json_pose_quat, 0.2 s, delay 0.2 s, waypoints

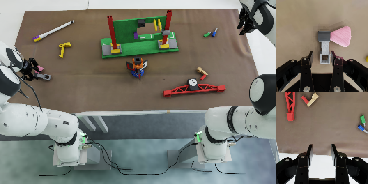R 441 -509 319, 0 0 -100, 100 7 0, 39. L 354 624 55, 10 -15 -98, 96 -23 13, 45. Camera -249 16 1089, 42 0 -91, -2 -100 -1
{"right": {"position": [0.441, -0.509, 0.319], "rotation": [0.003, -0.681, -0.732, 0.000], "gripper": 0.039}, "left": {"position": [0.354, 0.624, 0.055], "rotation": [0.092, 0.784, 0.614, -0.009], "gripper": 0.045}}

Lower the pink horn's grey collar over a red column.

{"right": {"position": [0.444, -0.508, 0.318], "rotation": [0.002, -0.682, -0.731, 0.000], "gripper": 0.040}, "left": {"position": [0.361, 0.627, 0.058], "rotation": [0.109, 0.782, 0.614, 0.007]}}
